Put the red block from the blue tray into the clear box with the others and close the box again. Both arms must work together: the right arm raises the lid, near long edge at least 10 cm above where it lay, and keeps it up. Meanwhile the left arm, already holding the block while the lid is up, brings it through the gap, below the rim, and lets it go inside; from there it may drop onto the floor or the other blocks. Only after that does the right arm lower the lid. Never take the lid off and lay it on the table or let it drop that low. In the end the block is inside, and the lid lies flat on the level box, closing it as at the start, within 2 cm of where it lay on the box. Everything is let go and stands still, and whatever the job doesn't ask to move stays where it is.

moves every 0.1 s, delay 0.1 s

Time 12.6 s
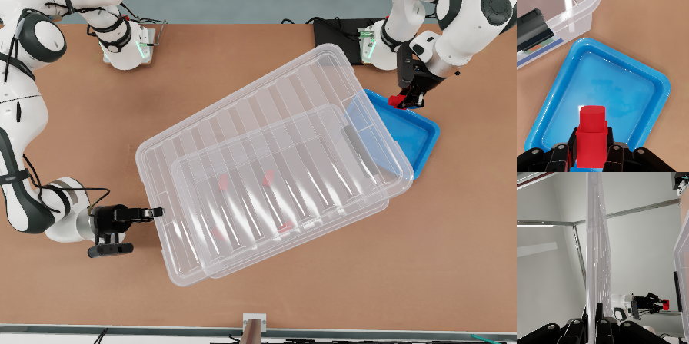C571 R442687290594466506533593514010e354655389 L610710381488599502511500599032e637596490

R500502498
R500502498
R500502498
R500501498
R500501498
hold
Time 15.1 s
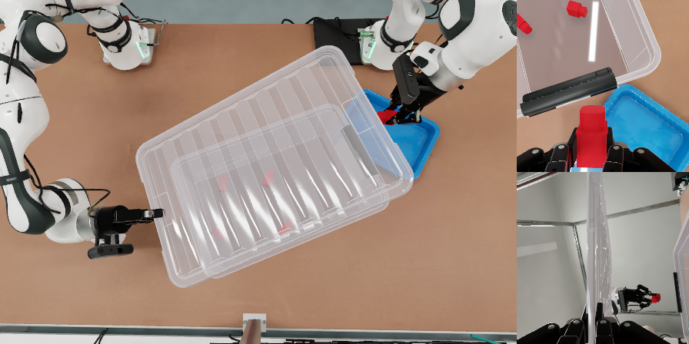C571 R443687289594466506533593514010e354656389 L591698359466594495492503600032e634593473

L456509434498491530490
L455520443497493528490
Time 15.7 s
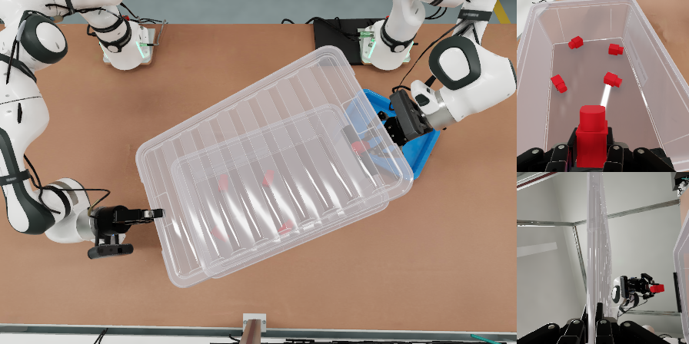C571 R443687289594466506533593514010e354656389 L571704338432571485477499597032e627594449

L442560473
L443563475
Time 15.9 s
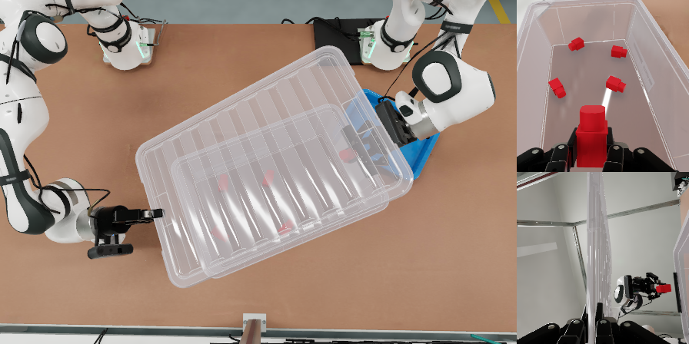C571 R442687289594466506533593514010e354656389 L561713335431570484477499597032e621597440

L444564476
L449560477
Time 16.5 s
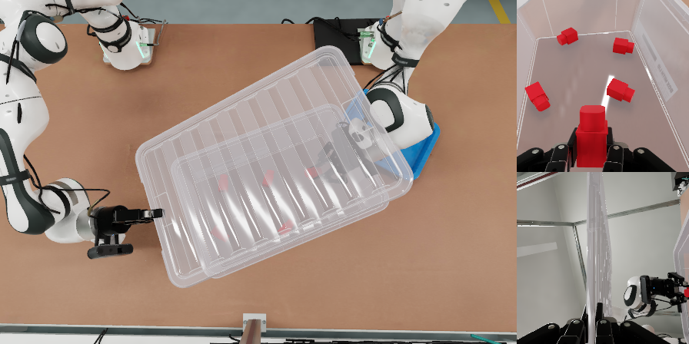C571 R442687289594466506533593514010e354656389 L541735330432571485477499597032e607608423

L486517489
L492509491498501501524
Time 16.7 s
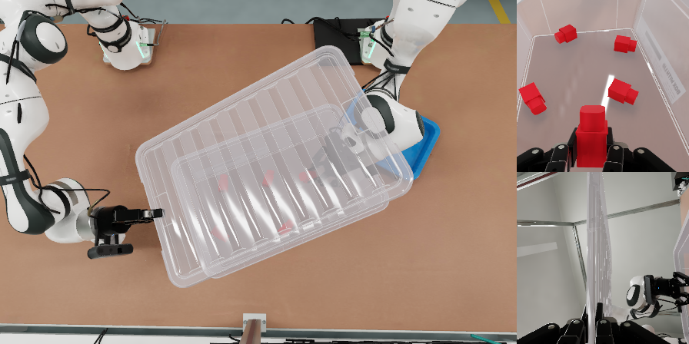C571 R442687289594466506533593514010e354656389 L538738329432572485478499597032e605610421

L495505493498501501524
L496505495498501501524
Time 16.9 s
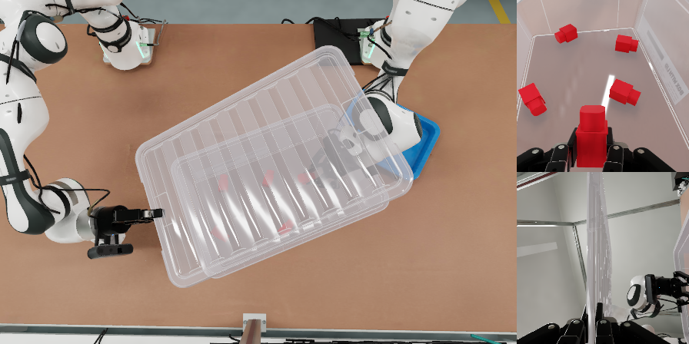C571 R442687289594466506533593514010e354656389 L538738328432571485478499597036e605611420

L497506496499501501516
L497506497
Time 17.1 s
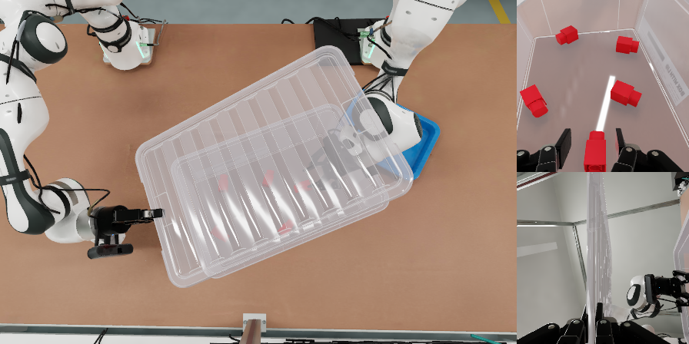C571 R442687289594466506533593514010e354656389 L538738328431571485478500598056e605611420

L498506497
L498504497
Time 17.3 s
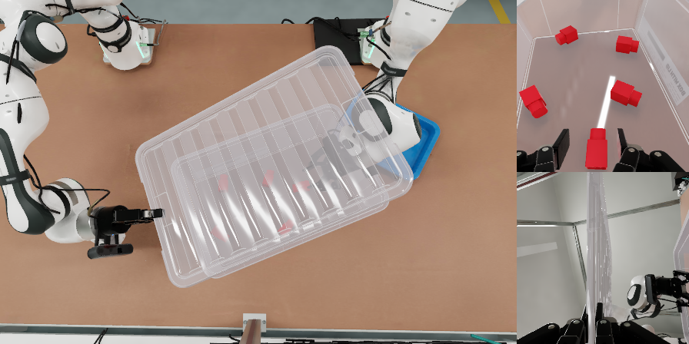C571 R442687289594466506533593514010e354656389 L537739327431571485478500598056e605611419

L500502498
hold
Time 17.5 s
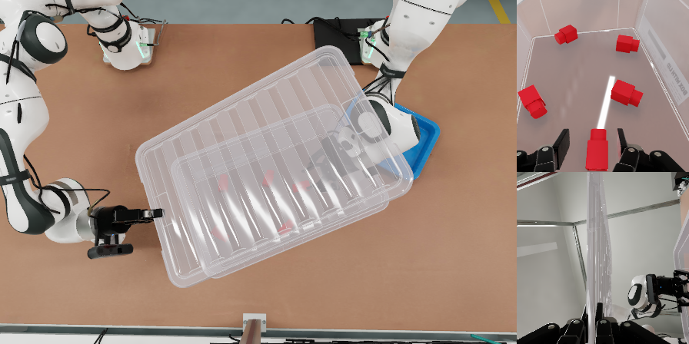C571 R442687289594466506533593514010e354656389 L537740327431571485478500598056e604612418

hold
L500498501
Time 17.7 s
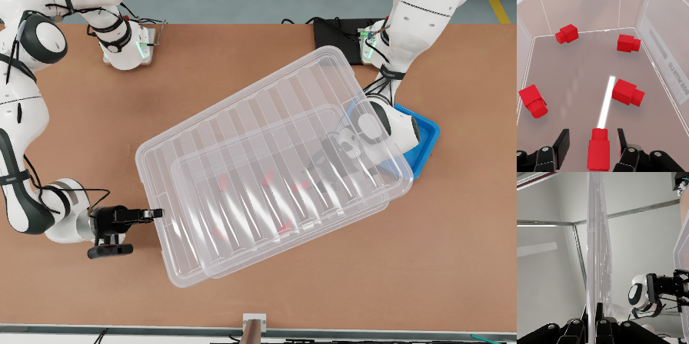C571 R442687289594466506533593514010e354656389 L537740326431571485478500598056e604612418

L499498502
L499498502
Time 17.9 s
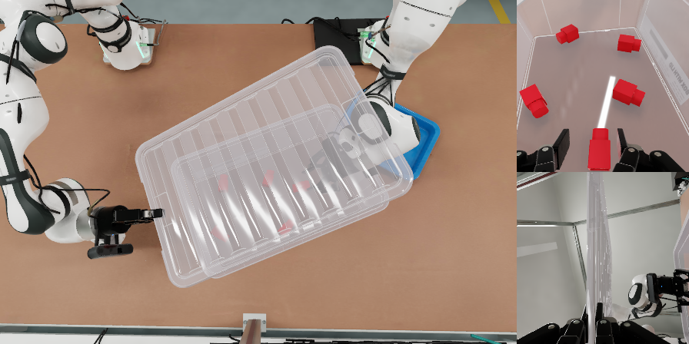C571 R442687289594466506533593514010e354656389 L537740326431571485478500598056e605612418

L500498502
L500498502
L500498502
L500498502
L500498502
L500498502
L500498502
L500498502
L500498502
L501499502
L501499502
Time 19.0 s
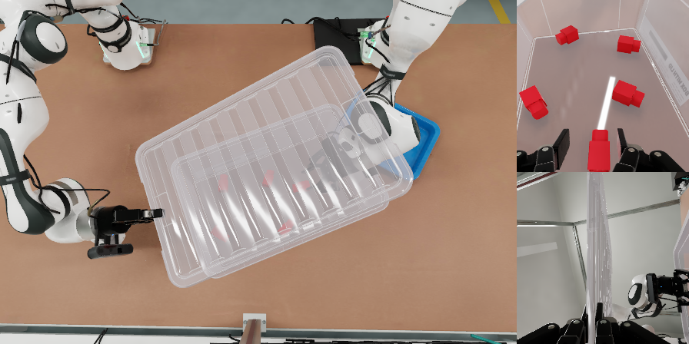C571 R442687289594466506533593514010e354656389 L537739326431571485478500598056e605612418

L501500502
L501500502
L501500502
hold
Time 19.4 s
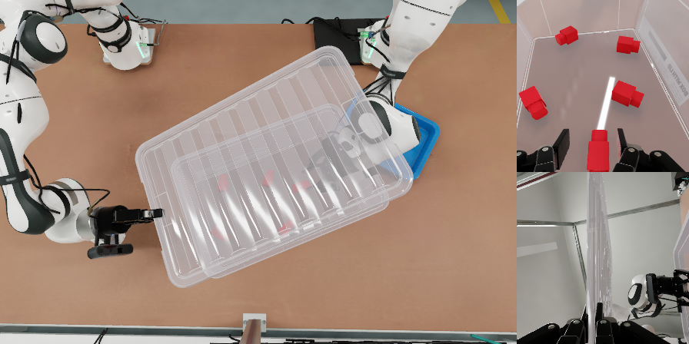C571 R442687289594466506533593514010e354656389 L537739327431570485478500598056e605612418

hold
hold
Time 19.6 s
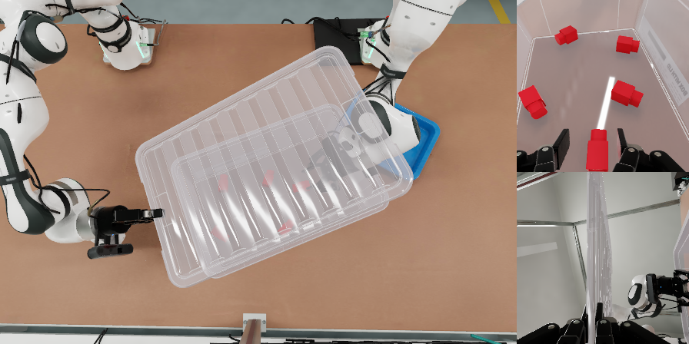C571 R442687289594466506533593514010e354656389 L537739327431571485478500598056e605612419

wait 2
L511489502
L522477504
L538461508
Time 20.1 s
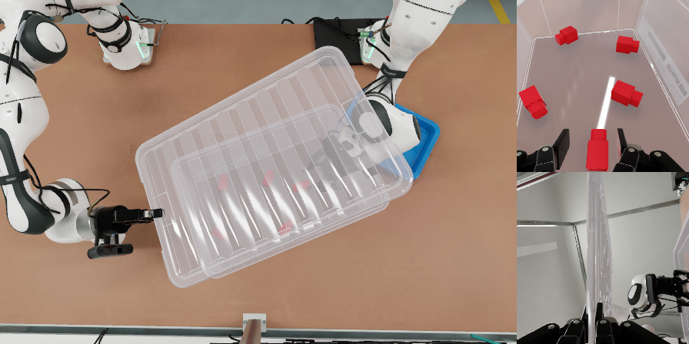C571 R442687289594466506533593514010e354656389 L538738327431570485478500598056e605611419

L550448512
L557440517
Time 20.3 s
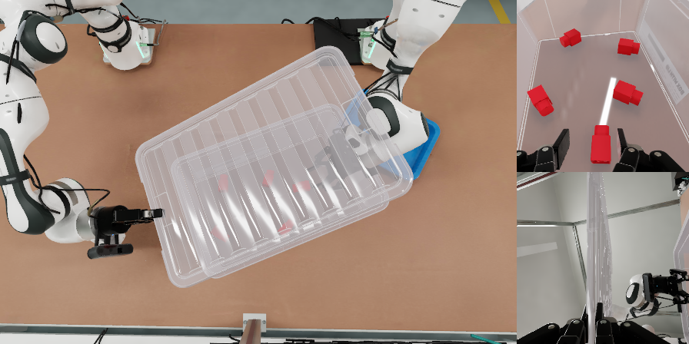C571 R442687289594466506533593514010e354656389 L544732327430570484478501598056e609607423

L560436520
L560438522
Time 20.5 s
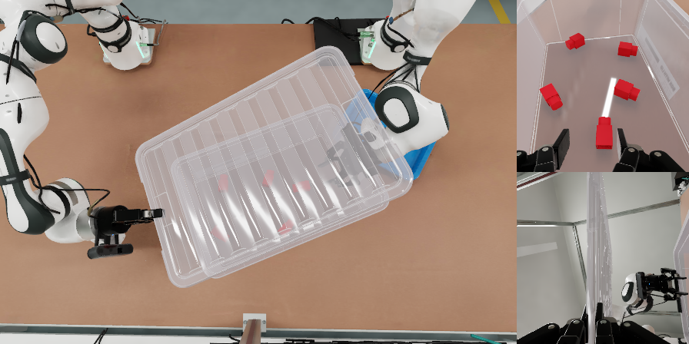C571 R442687289594466506533593514010e354656389 L553722328430570484478501598056e615602430

L559441522
L562447521
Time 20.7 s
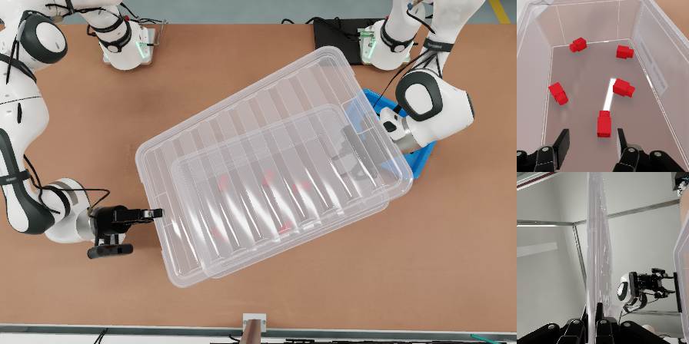C571 R442687289594466506533593514010e354656389 L562713331430569484478500598056e620598437

L564453520
R502507501499500502491 L569461520
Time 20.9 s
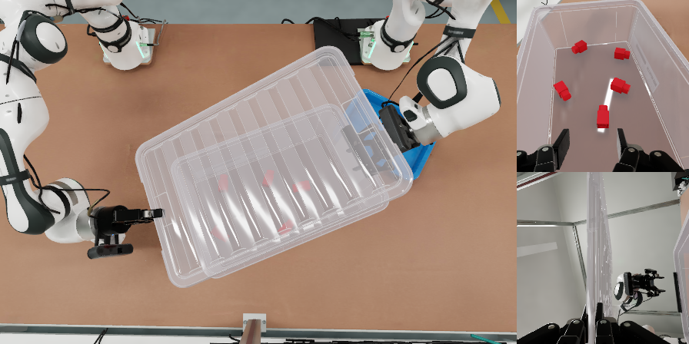C571 R442687289594466506533593514010e354656389 L568707333430569484478500598056e624596443

R504514502499500503491 L573468519
R507526503497500506491 L576477519
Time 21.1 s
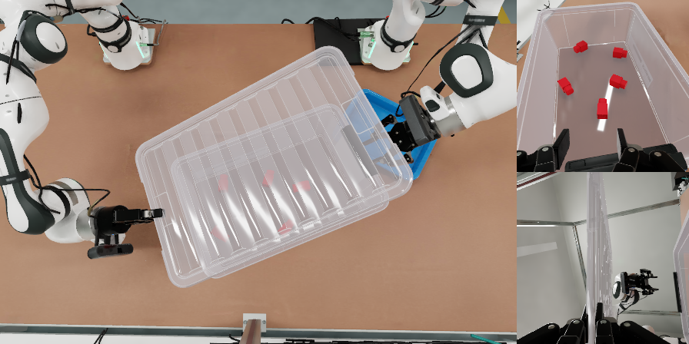C571 R443687289594466506533593514010e354656389 L579700335429569484479500598056e629594449

R510536503496501508491 L578484519501500497500
R512547502494501510491 L573490517501500497500
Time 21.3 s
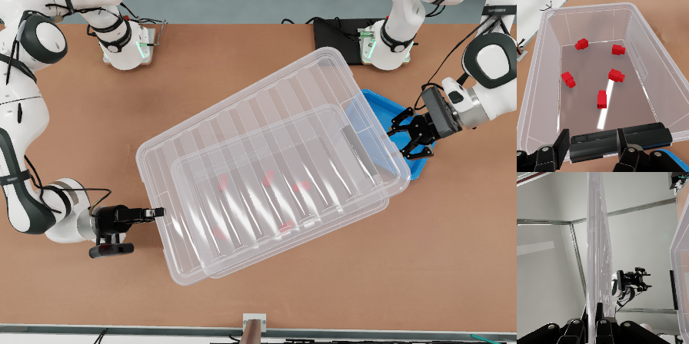C571 R443690291595469508530594514010e354656389 L593696339429569485478499598056e633593455

R515554501493502511491 L568494515500501497500
R514557501492502512491 L557497511500501497500
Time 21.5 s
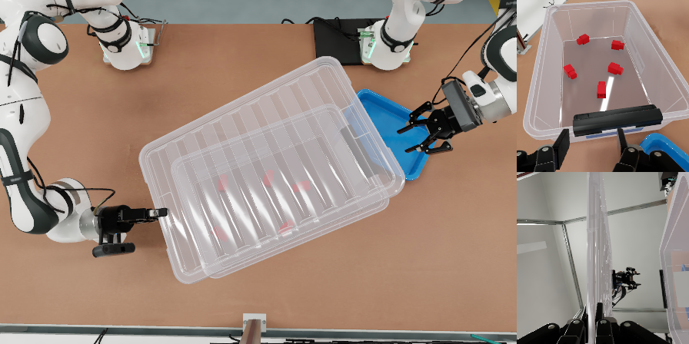C571 R444695291596473508526596513010e354657389 L601695341429569485478499597056e634593457

R512556499491502511491 L549499509500501497500
R509551498491501510491 L532501504500501496500
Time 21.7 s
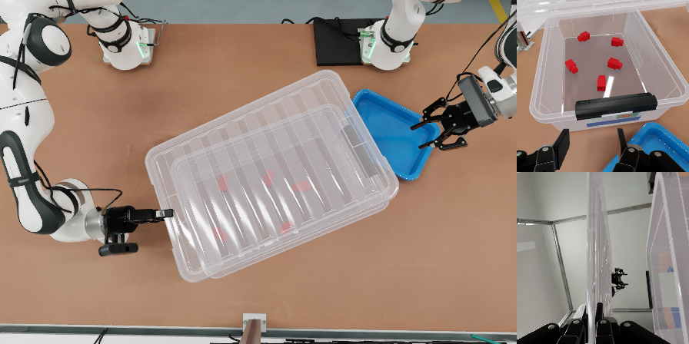C571 R445702292597479508520597511010e356658388 L609694343429568484477499597056e636593459

R506547496492501509491 L519501501499502496500
R504540494492501508491 L510500498499502496500
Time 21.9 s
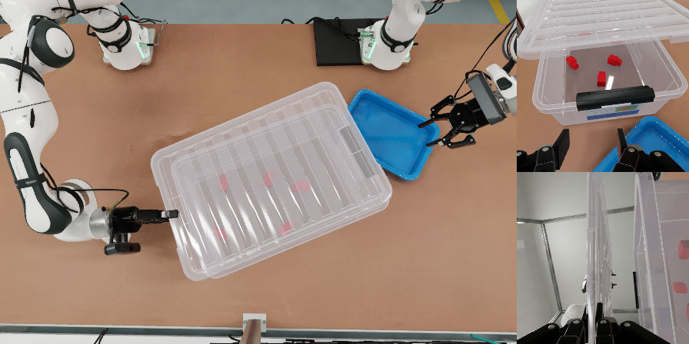C571 R446709293598484508515598509010e357659388 L613694344429568484477499597056e636593459

R504536493492501507491 L507500497500502496500
R504530493493501506491 L507500497500502496500
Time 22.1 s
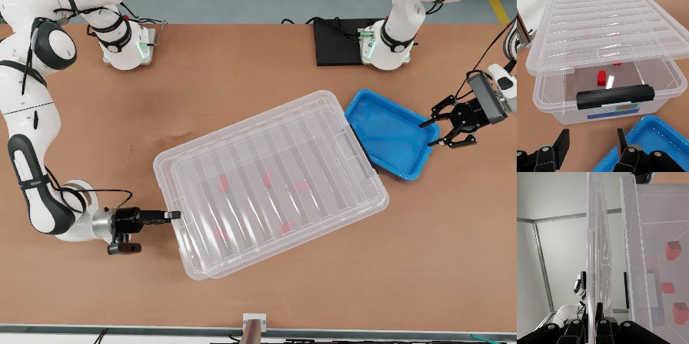C571 R446715293599489508511599507010e357660388 L614694345429568484477499597056e636593459

R504526493493500505491 L507500497500501496500
R504520493494500504491 L506499496500501497500
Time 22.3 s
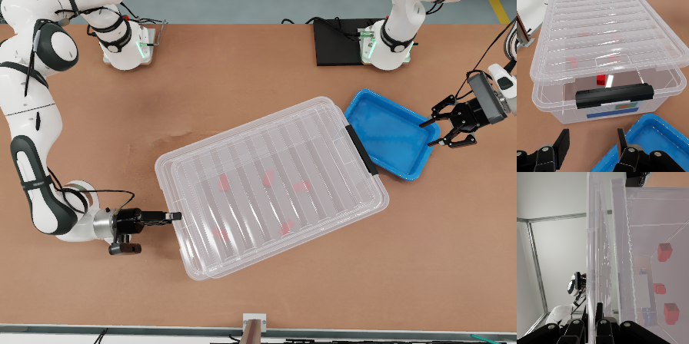C571 R446717293599490508509599506010e358661388 L614694345429569485478499598056e636593459

R504515493494500502491 L505499496
R504512493495500501491 L504500497
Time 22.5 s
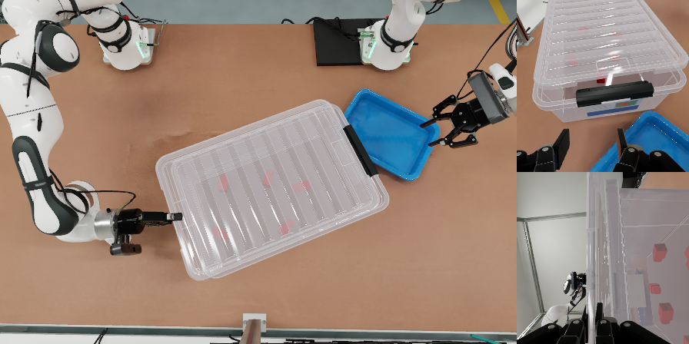C571 R446719293599492509507600505010e358662388 L615694344430570485479500598056e636593459

R504510494495500501491 L502501498
R504510494495500501491 L501502499
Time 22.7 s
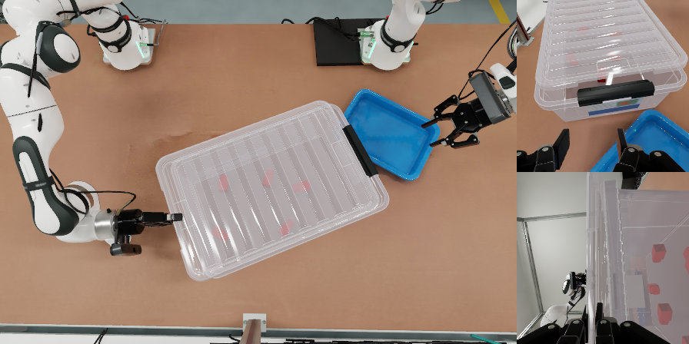C571 R446719293599492508507600505010e358662387 L615694344431570485480501598056e636593459

R504509495495500501491 L501502499
R504508495496500501491 L501502499
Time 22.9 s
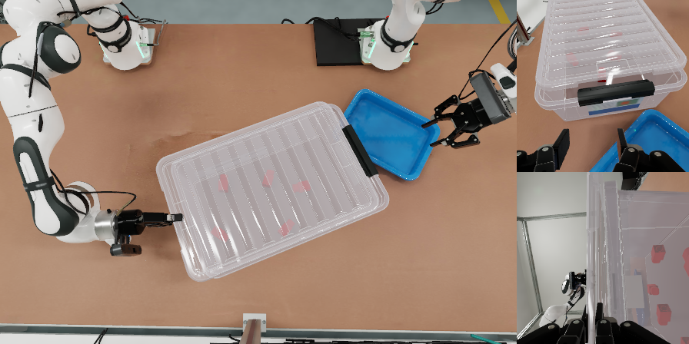C571 R446720292599493509507600503010e359663387 L615694344431570485479500598056e636593459

R503506496 L501502499
R501504497 L500502499
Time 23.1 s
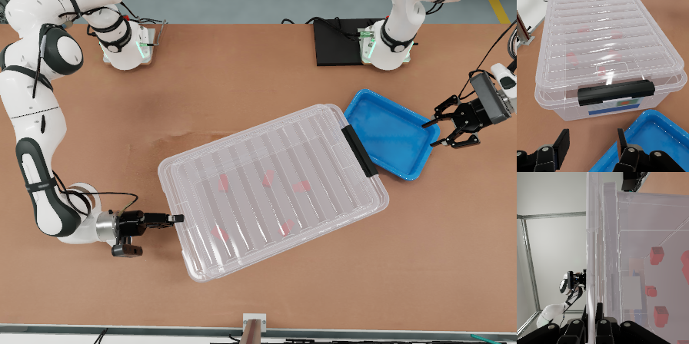C571 R447721292599493509507600502010e359664387 L615694344431571485479500598056e636593459

R499502498 L500502499
R498502499 L500502499
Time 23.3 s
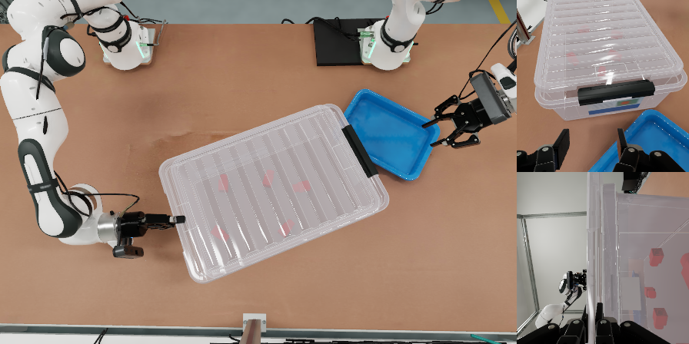C571 R448721291599493509507600501010e360665387 L615694344431571485479500598056e636593459

R498502500
R498502501
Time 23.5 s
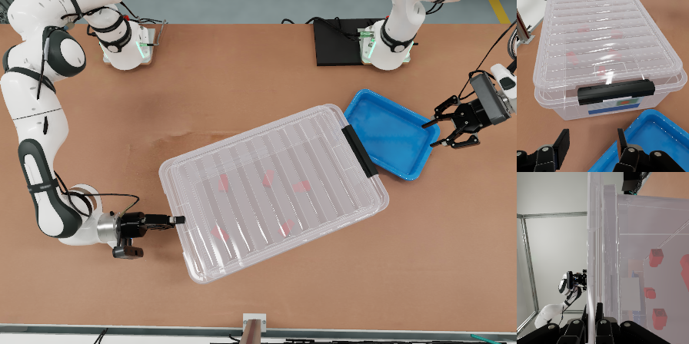C571 R448721291599493509507600501010e360665387 L615694344431571485479499598056e636593459

R499502501
R499501501
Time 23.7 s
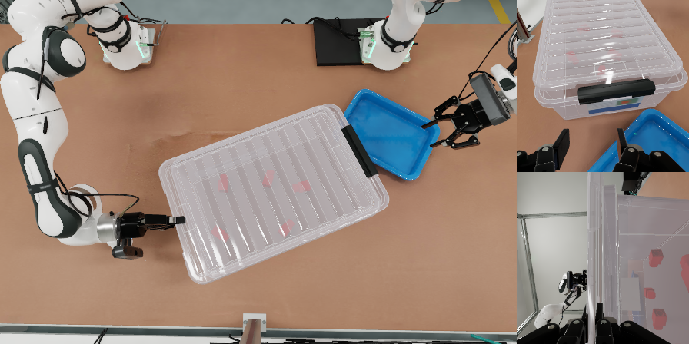C571 R447721291599493509507600501010e360665387 L616694344431571485479499598056e636593459

R499501501
R499501501
R499501501
R499501501
R499501501500500500533
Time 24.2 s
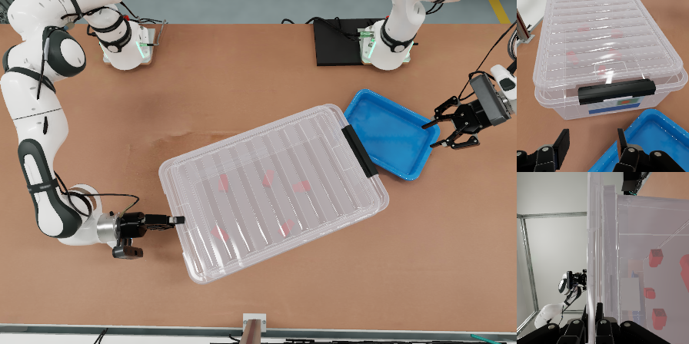C571 R447721291599493509507600501010e360665387 L615694344431571485479499598056e636593458

R499501501500500500533
R499501501500500500533
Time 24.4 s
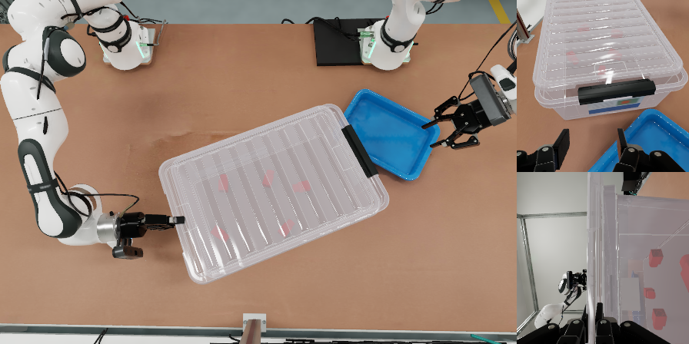C571 R447721291599493509507600501016e360665387 L615694344431571485479499598056e636593458

R500501501500500500520
R501499502500500500507
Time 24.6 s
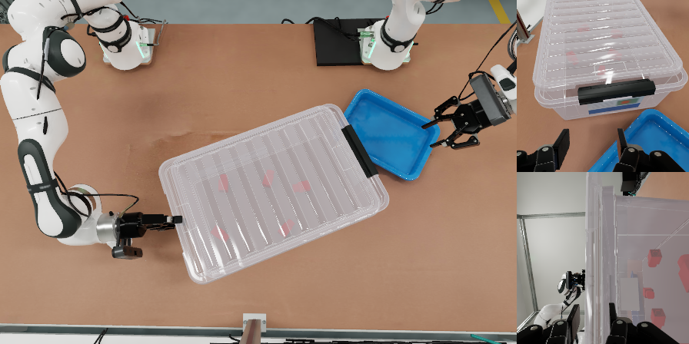C571 R447722291599494509506600501042e360665387 L615694344431571485479499598056e636593458

R501499502
R501499502
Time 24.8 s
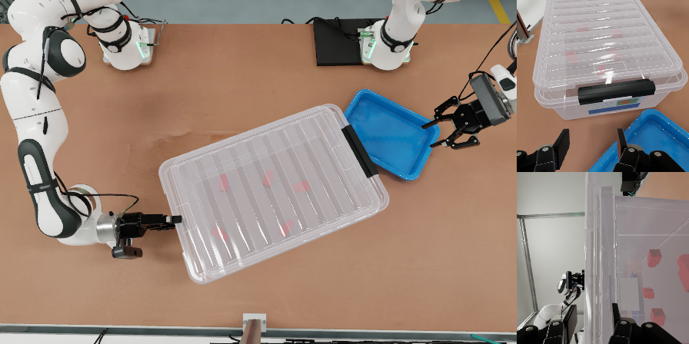C571 R447722291599493509506600501042e360665387 L615694344431571485479499598056e636593458

R501499502
R501499502
R501499501
R501498501
R501498501
R489498500
R477499498
R458499497
R443499495
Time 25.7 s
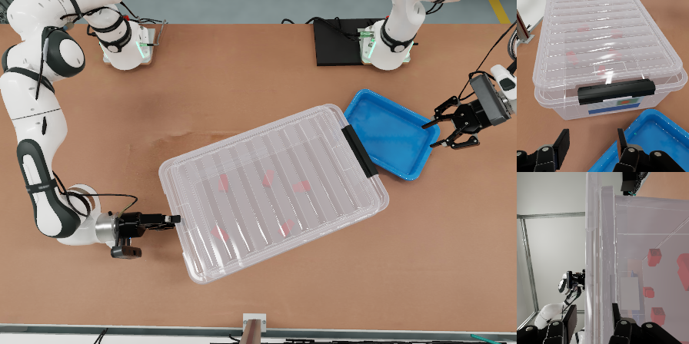C571 R444721291599493509507600501042e358665387 L615694344431571485479499598056e636593458

R439499495
R442500494
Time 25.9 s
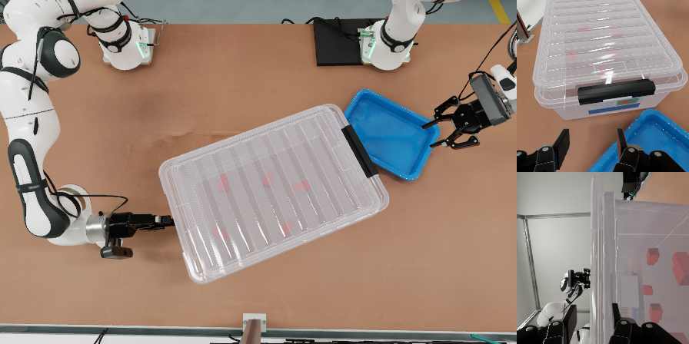C571 R434721291599493508507600501042e354665388 L615694344431571485479499598056e636593458

R463500495
R483501495
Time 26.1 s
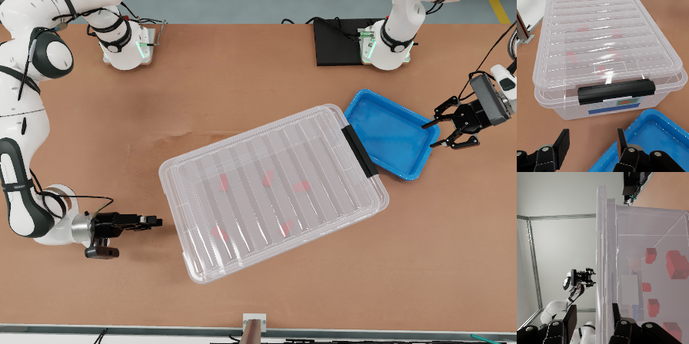C571 R425721290599492507508600500042e350665388 L615694344431571485479499598056e636593458

R498502496
R505503497
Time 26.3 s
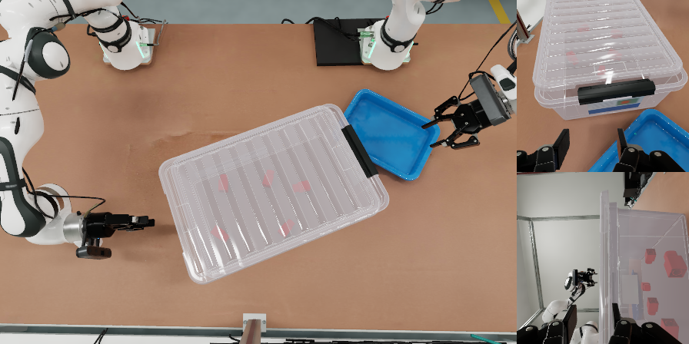C571 R424720290599492507508600500042e349665388 L615694344431571485479499598056e636593458

R505503497
R503503496
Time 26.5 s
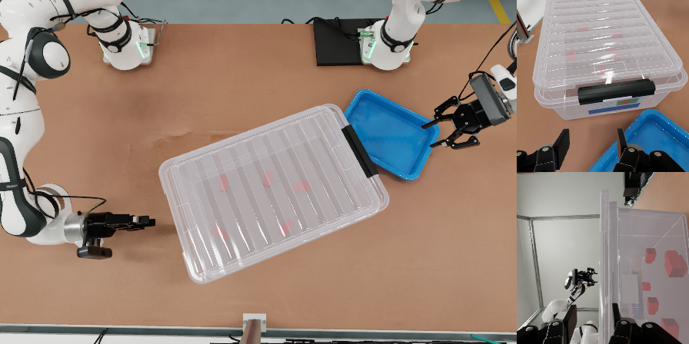C571 R424720291599492508508600500042e350665388 L615694344431571485479499598056e636593458

R501503496
R499503496
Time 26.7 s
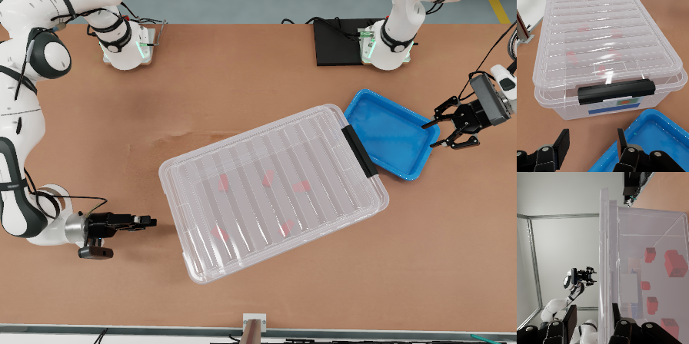C571 R425720290599493508507600500042e350666388 L615694344431571485479499598056e636593458

R498503497
R498502499
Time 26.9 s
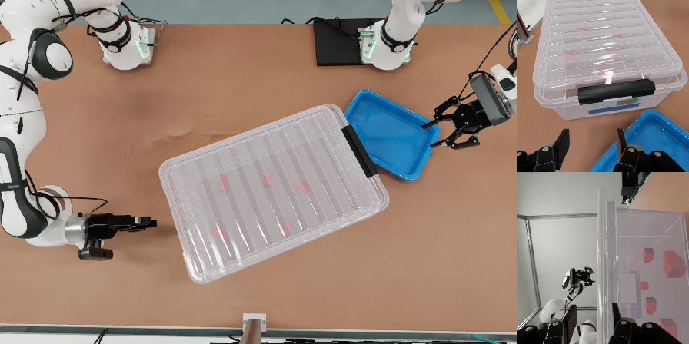C571 R425721290599494508506600501042e351667388 L615694344431571485479499598056e636593458

hold
hold
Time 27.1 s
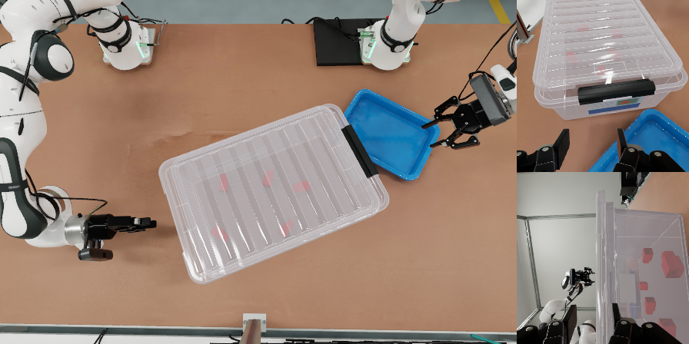C571 R425721289599494508506600501042e351667388 L615694344431571485479499598056e636593458

hold
hold
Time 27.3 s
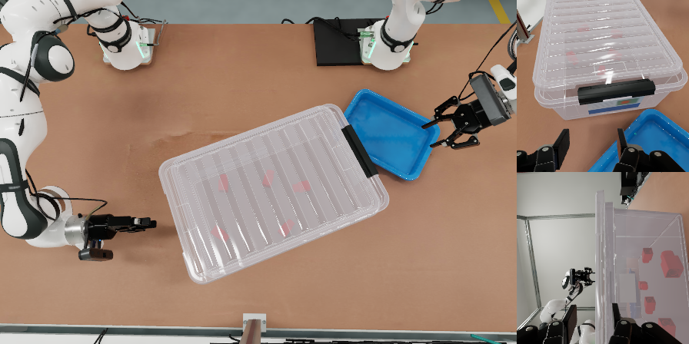C571 R425722289599494509506600501042e351668388 L615694344431571485479499598056e636593458

hold
hold
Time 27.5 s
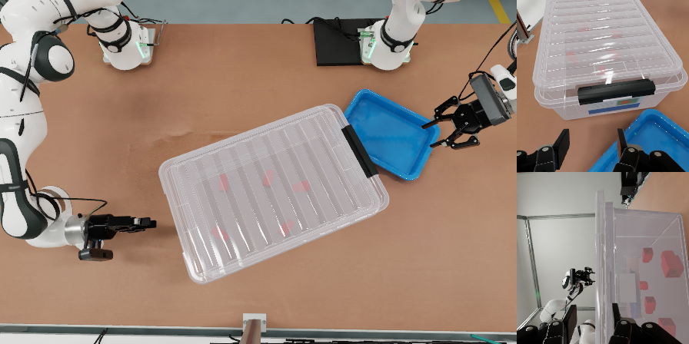C571 R425722289599494509506600501042e351668388 L615694344431571485479499598056e636593458

hold
hold
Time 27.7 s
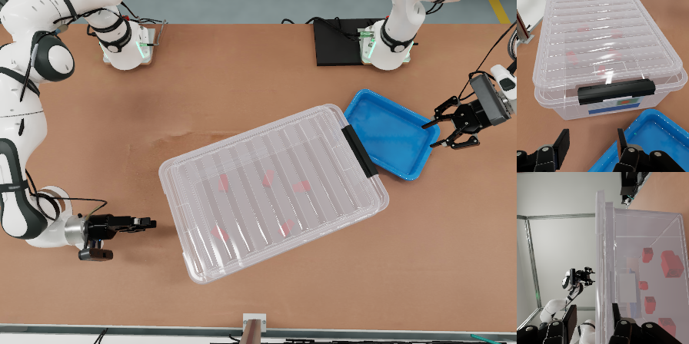C571 R425722289599494509506600501042e351668388 L615694344431571485479500598056e636593458

hold
hold
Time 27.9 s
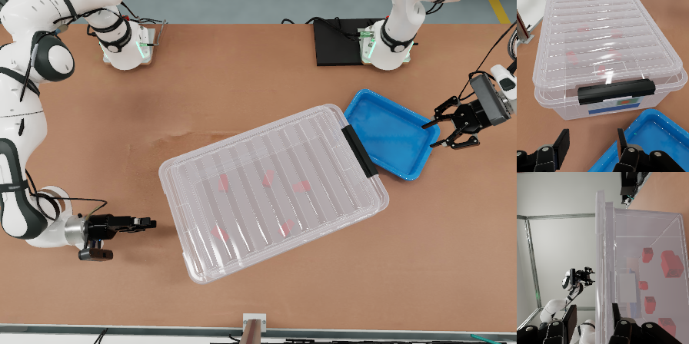C571 R425722289599494509506600501042e351668388 L615694344431571485479500598056e636593458

hold
hold
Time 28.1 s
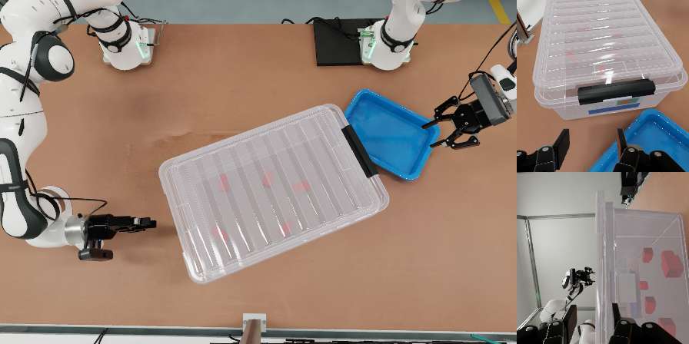C571 R425722289599494509506600501042e351668388 L615694344431571485479500598056e636593458

hold
hold
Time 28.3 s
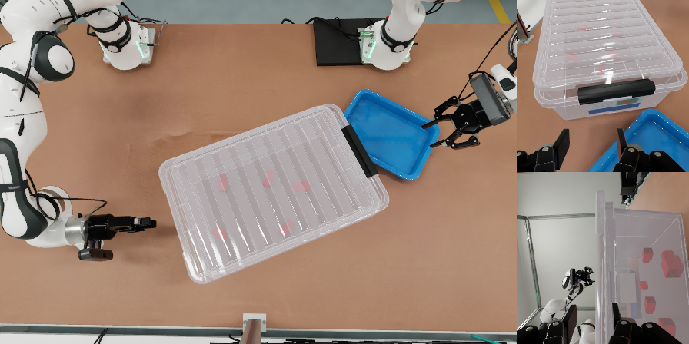C571 R425722289599494509506600501042e351668388 L615694344431571485479500598056e636593458

done
